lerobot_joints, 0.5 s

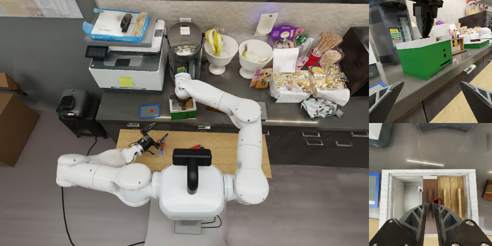R joints 7 -82 -7 -70 164 33 -73, 533 52 117, 32 4 -95, 13 -99 0, 2. L joints 29 -12 29 -109 -42 -44 17, 385 177 38, 74 -67 -7, -67 -73 -16, 83. Camera -162 16 1101, 49 2 -87, 3 -100 -1
{"right_j1.pos": 7.4, "right_j2.pos": -82.1, "right_j3.pos": -7.4, "right_j4.pos": -69.7, "right_j5.pos": 163.6, "right_j6.pos": 32.7, "right_j7.pos": -72.9, "right_grip.pos": 3, "left_j1.pos": 28.5, "left_j2.pos": -11.7, "left_j3.pos": 29.2, "left_j4.pos": -109.4, "left_j5.pos": -41.9, "left_j6.pos": -43.6, "left_j7.pos": 16.6, "left_grip.pos": 95}

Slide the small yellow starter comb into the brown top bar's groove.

{"right_j1.pos": 7.0, "right_j2.pos": -82.2, "right_j3.pos": -7.4, "right_j4.pos": -69.6, "right_j5.pos": 163.2, "right_j6.pos": 32.6, "right_j7.pos": -72.7, "right_grip.pos": 0, "left_j1.pos": 28.5, "left_j2.pos": -11.7, "left_j3.pos": 29.2, "left_j4.pos": -109.4, "left_j5.pos": -41.9, "left_j6.pos": -43.6, "left_j7.pos": 16.6, "left_grip.pos": 96}
